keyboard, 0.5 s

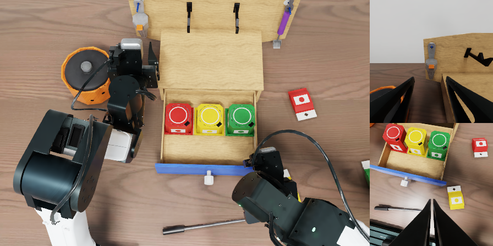R 135 800 158, -13 85 51, 98 3 20, 4. L -123 765 469, 2 11 99, 100 -1 -2, 61. Camera 915, -2 94 35, 100 2 0

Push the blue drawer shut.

R> a33 f46 w17 i1 e7 x4 L> r1
